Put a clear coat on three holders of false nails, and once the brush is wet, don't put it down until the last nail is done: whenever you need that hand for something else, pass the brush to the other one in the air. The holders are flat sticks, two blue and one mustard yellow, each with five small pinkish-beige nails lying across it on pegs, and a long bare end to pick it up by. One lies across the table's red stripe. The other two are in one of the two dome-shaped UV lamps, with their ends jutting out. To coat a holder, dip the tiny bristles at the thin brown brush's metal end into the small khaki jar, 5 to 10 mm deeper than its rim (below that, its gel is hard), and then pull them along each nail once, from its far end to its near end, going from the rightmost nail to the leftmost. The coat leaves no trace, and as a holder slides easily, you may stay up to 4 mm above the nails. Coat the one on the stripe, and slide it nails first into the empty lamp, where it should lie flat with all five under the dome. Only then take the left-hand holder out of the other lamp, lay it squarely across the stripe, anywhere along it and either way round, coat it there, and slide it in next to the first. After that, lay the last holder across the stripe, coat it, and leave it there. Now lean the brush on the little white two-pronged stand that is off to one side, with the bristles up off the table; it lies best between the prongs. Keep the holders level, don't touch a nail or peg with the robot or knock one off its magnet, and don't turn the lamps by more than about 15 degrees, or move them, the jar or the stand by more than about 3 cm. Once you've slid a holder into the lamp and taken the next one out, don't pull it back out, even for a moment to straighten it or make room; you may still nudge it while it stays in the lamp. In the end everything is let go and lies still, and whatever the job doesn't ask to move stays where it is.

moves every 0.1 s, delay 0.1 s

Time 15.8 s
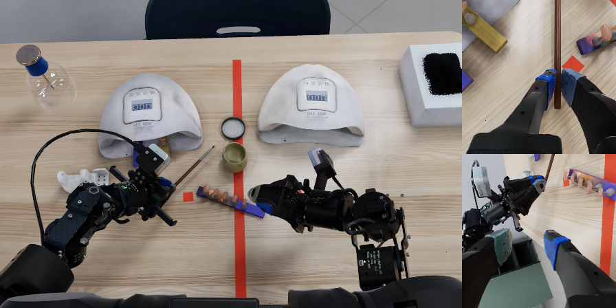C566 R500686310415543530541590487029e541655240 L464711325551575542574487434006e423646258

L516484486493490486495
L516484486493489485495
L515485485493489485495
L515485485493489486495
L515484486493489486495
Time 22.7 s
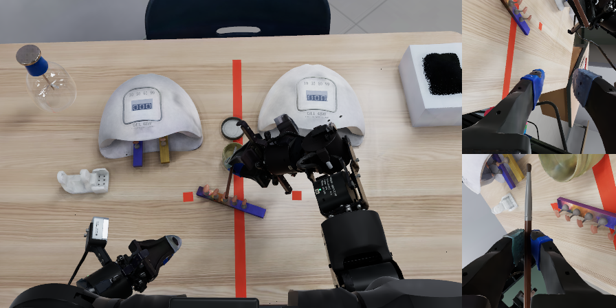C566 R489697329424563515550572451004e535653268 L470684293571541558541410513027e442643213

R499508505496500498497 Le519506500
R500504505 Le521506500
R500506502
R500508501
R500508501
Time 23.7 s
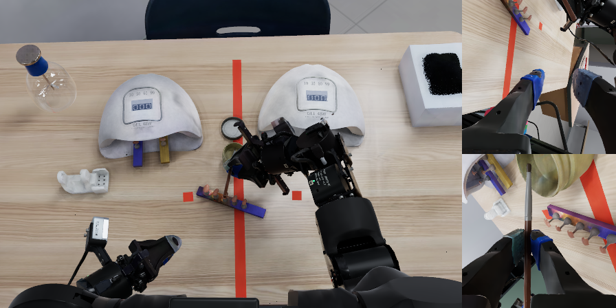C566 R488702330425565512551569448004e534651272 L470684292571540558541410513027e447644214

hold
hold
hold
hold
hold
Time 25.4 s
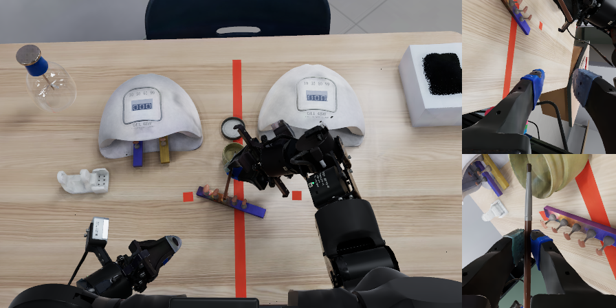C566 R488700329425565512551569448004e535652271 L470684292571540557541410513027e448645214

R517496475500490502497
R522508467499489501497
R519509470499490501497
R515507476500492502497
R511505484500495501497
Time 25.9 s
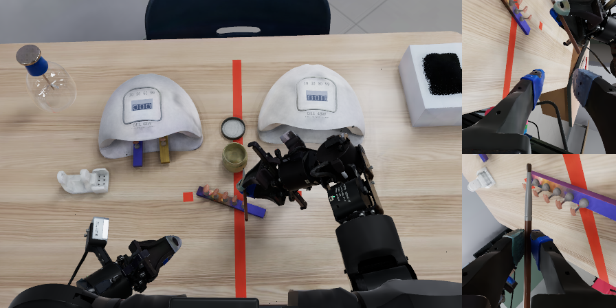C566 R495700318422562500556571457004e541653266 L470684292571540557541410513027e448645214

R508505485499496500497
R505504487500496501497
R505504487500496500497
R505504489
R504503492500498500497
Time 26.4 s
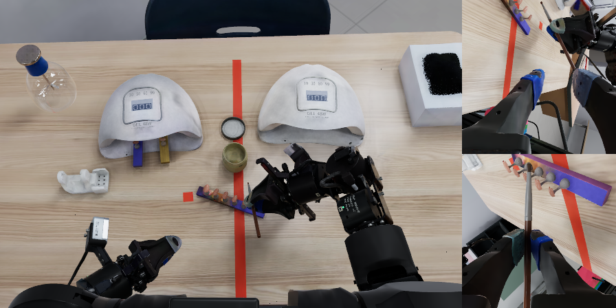C566 R498702311421561494558571461004e543654263 L470684292571540557541410513027e448645214

R501503493
R499504494
R497505492
R496504494
R497502496
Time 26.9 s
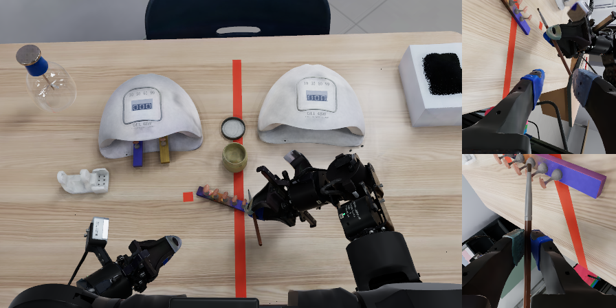C566 R498704309421561494558572461004e543654261 L470684292571540557541410513027e448645214

R499500498
hold
hold
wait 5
R500504498
R500506496
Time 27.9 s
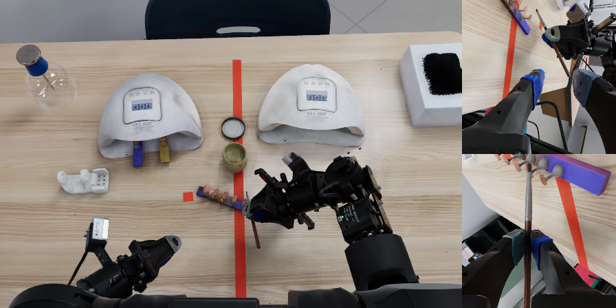C566 R497704308421561494558572462004e543654260 L470684292571540557541410513027e448645214

R499506494
R498504493
R496501493
R495499493
R495499493
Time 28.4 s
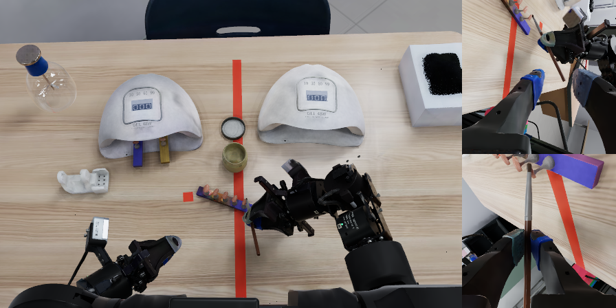C566 R497706305421561493558571462004e543655258 L470684292571540557541410513027e448645214

R496500493
R496501493 Le506501500
R496501493 Le506501500
R496501493
R496500494
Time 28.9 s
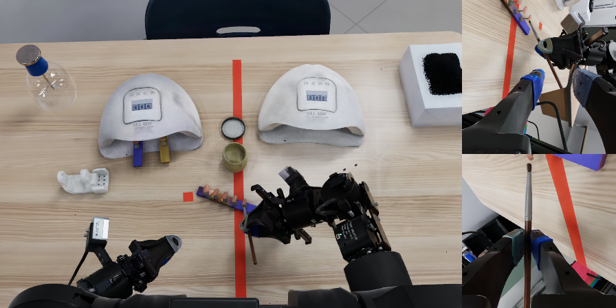C566 R495706301421561493558572462004e543655255 L470684292571540558541410513027e449645214

R494495500
R493489506
R493490517
R495494526
R497502522
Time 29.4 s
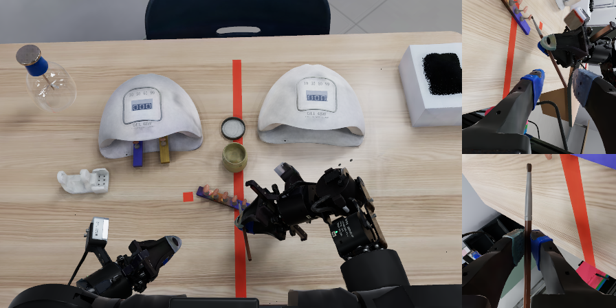C566 R493703304421561494558572461004e542655256 L470684292571541557541410513027e449645214

R499509513
R499508501
R497503495
R496500493
R496500492
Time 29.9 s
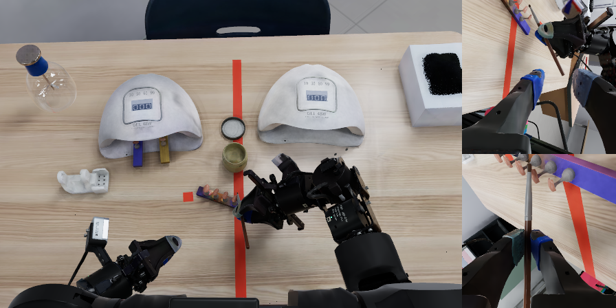C566 R492705308421561493558572462004e541655261 L470684292571540557541410513027e449645214

R496500494
R496501494
R496501493
R495501492
R495500493
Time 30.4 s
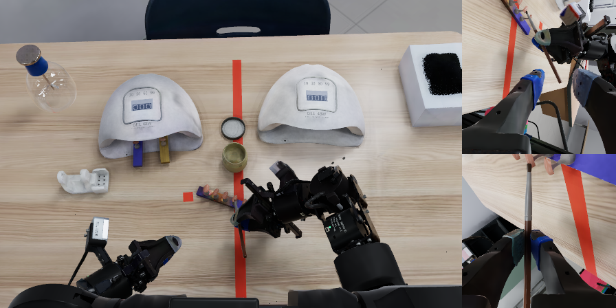C566 R491706304421561493558572462004e540655257 L470684292571540557541410513027e449645214

R496499494
R495494500
R494490505
R494491516
R495494526
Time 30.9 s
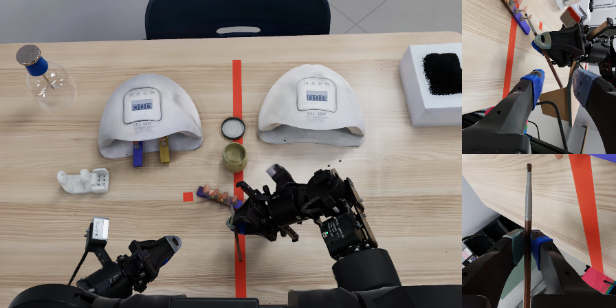C566 R489704304421561493558571461004e540655256 L470684292571540557541410513027e449645214

R498502523
R499509513
R498508501
R497503495
R496500494
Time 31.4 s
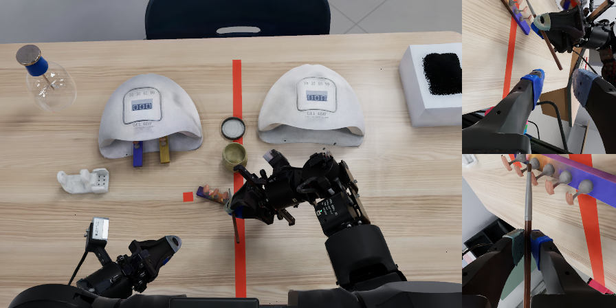C566 R488705310421561493558571461004e538654263 L470684292571540557541410513027e449645214

R496501492
R495500493
R495499493
R496500493e504501495
R496501493e504500495
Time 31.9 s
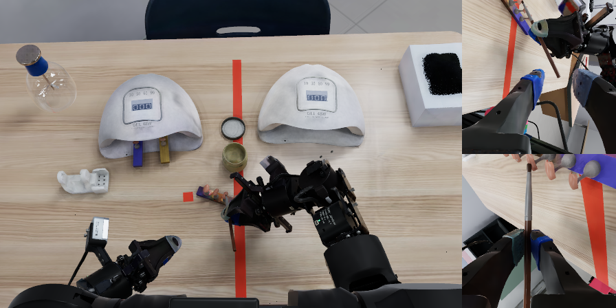C566 R486705307421561493558572462004e538655260 L470684292571540557541410513027e449645214

R498501493
R498500493
R497495500
R496490506
R495491517
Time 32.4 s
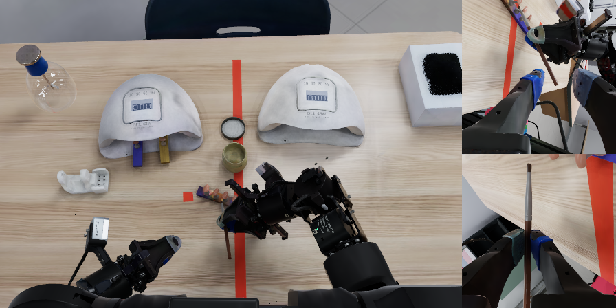C566 R485705304421561493558571461004e538655259 L470684292571540557541410513027e449645214

R495494526
R497502522
R499508513
R499508501
R497503495
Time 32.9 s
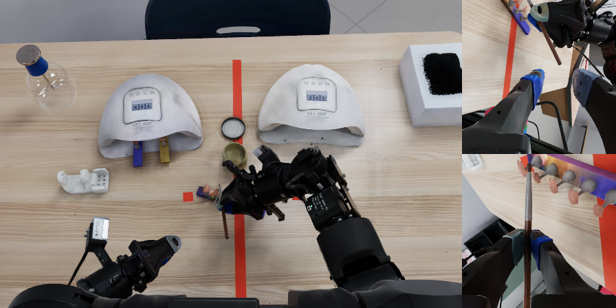C566 R484705312421561493559571462004e536654266 L470684292571540557541410513027e449645214

R495499493
R495500492
R496500493
R496500493
R496500493
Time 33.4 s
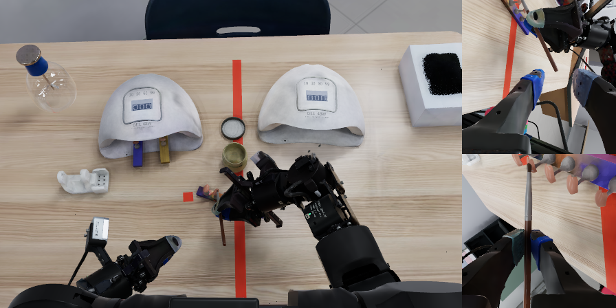C566 R483705309421561493558572462004e536654263 L470684292571540557541410513027e449645214

R496501493
R496500494
R496500493
R494494500
R493489505
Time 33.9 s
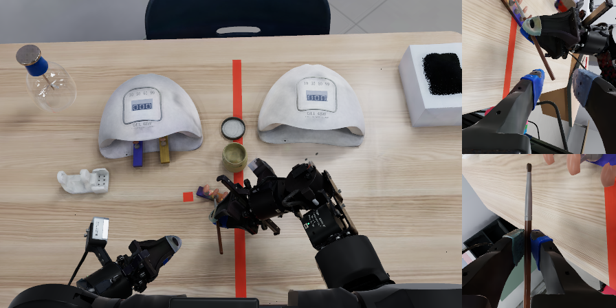C566 R481706306421561493558571461004e536655261 L470684292571540557541410513027e449645214

R493490517
R494494527
R496503523
R498509514
R499508501
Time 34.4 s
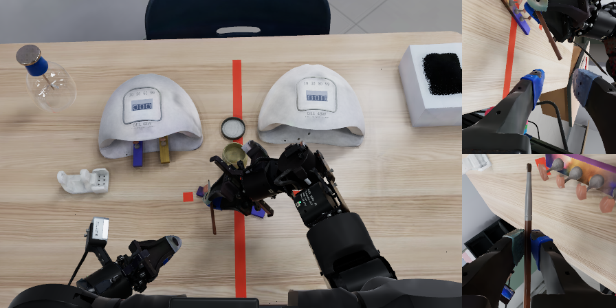C566 R479704314421561494558572462004e534653268 L470684292571540557541410513027e449645214

R498503495
R496499494
R496500493
R497500494
R497500493
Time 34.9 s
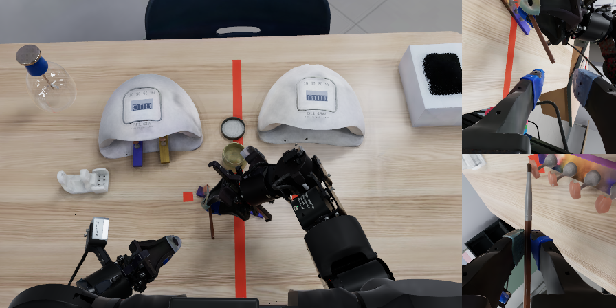C566 R478705312421561493558572462004e533654267 L470684292571540557541410513027e449645214

R497501493
R497501493
R497501493
R496500494
R497496496 L500500500
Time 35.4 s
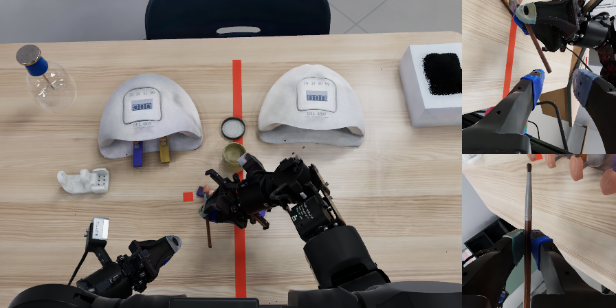C566 R477706309421561493558572462004e533655264 L470684292571540557541410513027e449645214

R498493497 L500499500
R499492499
R499492498
R501493499
R501493498
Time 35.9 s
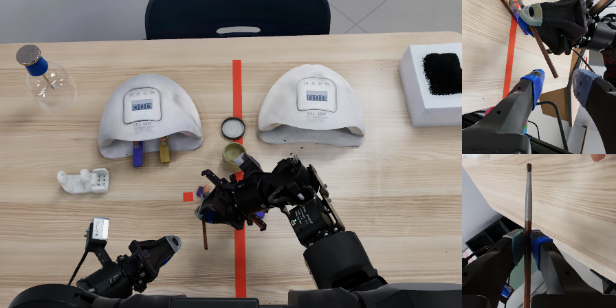C566 R475702307421560494558572462004e533655261 L470684292571540557541410513027e449645214

R501496499
hold
hold
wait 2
R509488500502501501497
R516474501504502501497
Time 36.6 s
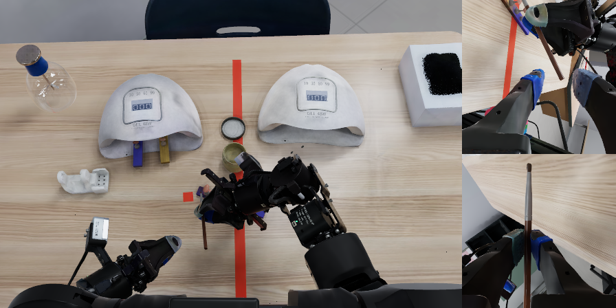C566 R476699307421561494558572462004e535655259 L470684292571541557541410513027e449645214

R511480502504502501497
R510488505509504504497
R515493505514507506497
R519495505515508506497 L515500499
R515494504513507505497 L528500499
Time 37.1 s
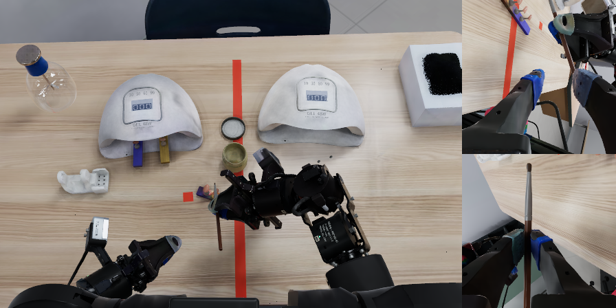C566 R483693308418556508552580470004e539656252 L471684292571541558542410513027e449645214

R512494504511506504497 L533499498
R508496503506503503497 L520499499e497495495
R507497503505503502497 L516499499e491495495
R507497504506503503497 L516501497
R507498502505503503497e494500492 L518500498
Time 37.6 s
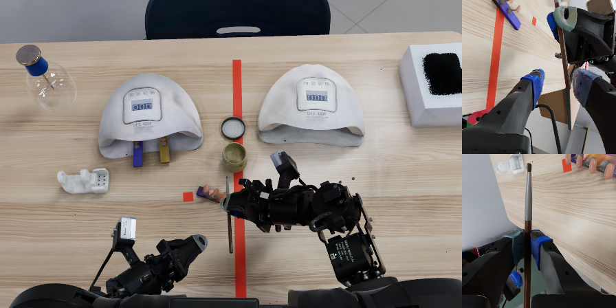C566 R487691309415548522545587481004e541656245 L482684292571541557542410512027e452644212

R507498503504503502497e493500493 L514500499
R503497502503503502497 L512499499e489497498
R503497503503502501497 L510500499e484497498
R502498503503502502497 L510500497
R503498503503502502497 L509500498
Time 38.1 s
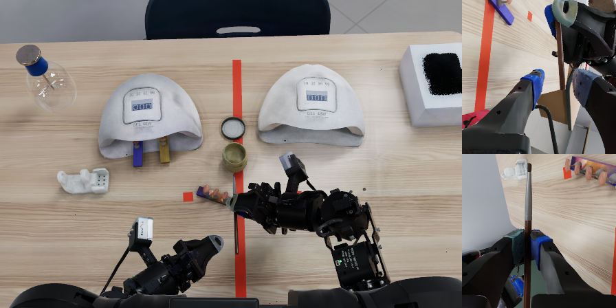C566 R490691309415546527543589485004e540656243 L488684292571541558542410513027e450643212

R503498502503503502497 L509500499
R503498502502502501497 L507500499e492499500
R501499502 L505500499e490499500
R500498503 L502500498
R500498502
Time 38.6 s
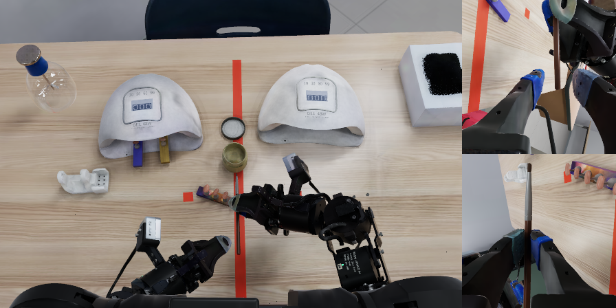C566 R491691309415544529542590486004e540655241 L490684292571541557542410512027e449643212

R501498502
R501498502
hold
hold
hold
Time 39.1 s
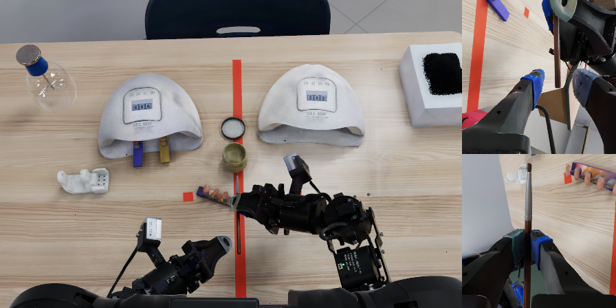C566 R491691310415544529542590485004e540655241 L490684292571541557542410512027e449643212

L506503504
L513506509500499500500
L516508512499498500500
L516508511e499510512
L510505507499499500473e494506509
L504503501500501500473
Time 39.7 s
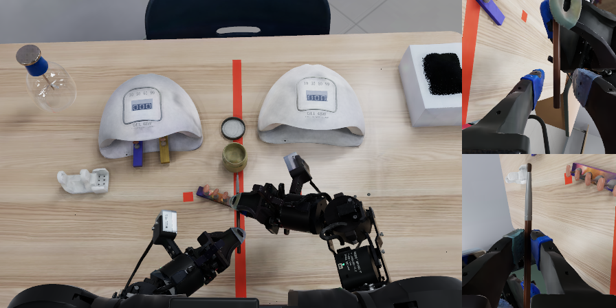C566 R491691310415544530541590486004e540655242 L496687296570541558541410514020e450646215

L500502500500500500487
L500501500500500500495
L500501500500500500495
L500501500500500500495
R500501500500500500525
R500501500500500500525
R500500500500500500517
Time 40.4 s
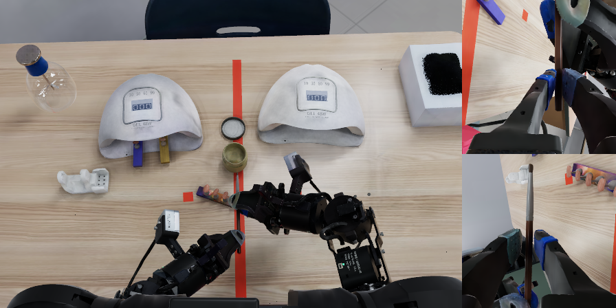C566 R491690310415544530541590486019e540655241 L496687296570542558541410515006e449647216

hold
hold
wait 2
R513495495501500500509
R526489490502499499509
R523492492501499498505
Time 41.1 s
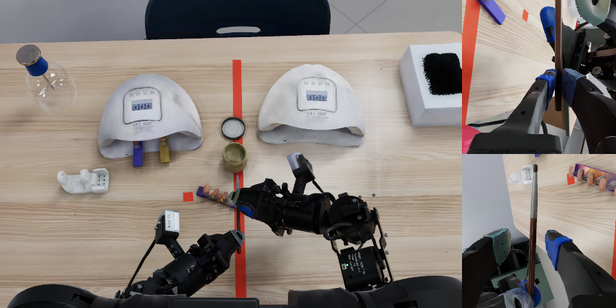C566 R494689309415543530541590487034e541655241 L496687296570542558541410515006e449647216

R510500497505495495500e499500500 L485499501e485498502
R504505500509491493500e497502506 L470497502501501500495e478496501
R502504502507494496500 L473498502
R502506502507493495500 L473497502
R502510501509490492500 L469496501
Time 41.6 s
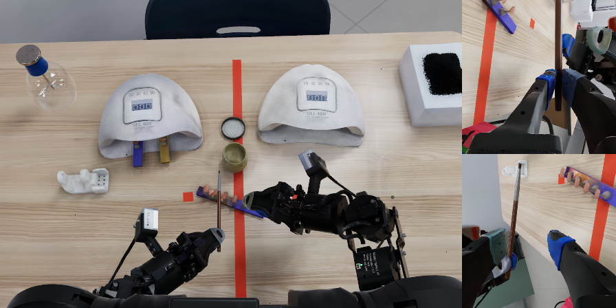C566 R499689308416547527549587502036e543655241 L487686296571540558540410514006e443646217

R501507502508492493500 L472498502
R502507501508493493500 L473498501501500501495e501499499
R502509501510490492500 L468498500e502500499
R502507501507492494500 L471500502
R502508502508492493500 L488500500
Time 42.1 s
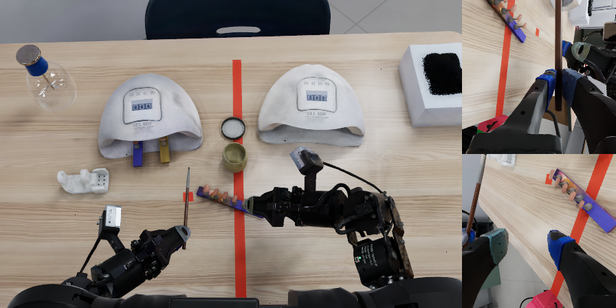C566 R500692309418553523557579522036e545655244 L473685298570540559541410512006e440645217

R502511502511490491500 L497500499e512505500
R502511503512488490500 Le517506500
R502511502512488490500
R503511502512488490500
R503511502512488490500
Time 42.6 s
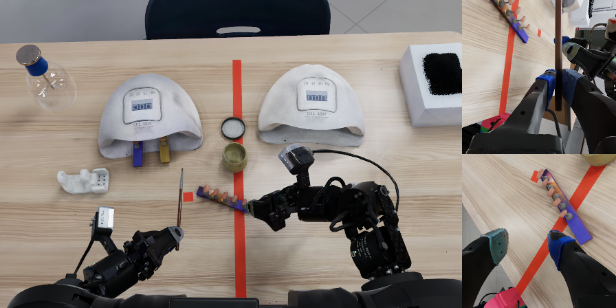C566 R501697311423561520562563547036e548654248 L472685297571540558541410513006e444646217

R503511503512487490500e516495510 Le513505502
R502511502512487490500e518494511 Le515505502
R504512501512487489500
R502511501512488490500
R502510502512488491500
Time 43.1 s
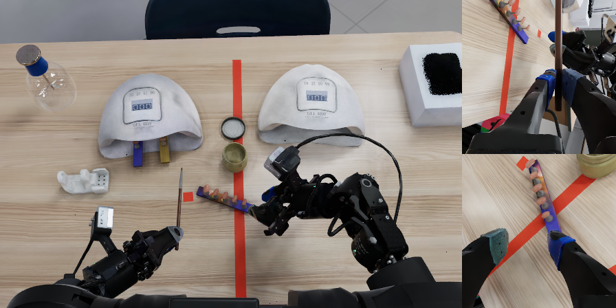C566 R502703313432570519557535574036e553652252 L472685297570540559541410513006e447647217

R503510502512488491500e515492512
R502507501507493494500e518491512
R504508500506493493500 Le508503502
R502508500508491493500 Le508503502
R503507501507492494500
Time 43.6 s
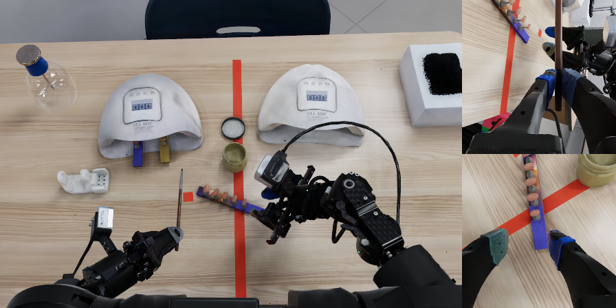C566 R502707314437575521547515587036e557650256 L472685297570540559541410513006e448647217

R503507501507493494500e510493511
R503508502508492493500e512491513
R504509501508491492500
R502505500504495495500
R502502499
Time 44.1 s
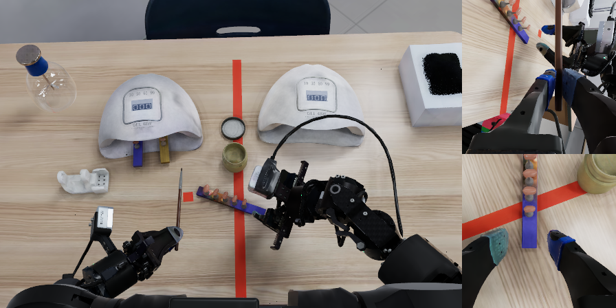C566 R503710314441578522537501593036e560648260 L472685297570540559541410513006e449647217

hold
hold
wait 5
R500509500
R499517500
R497520499
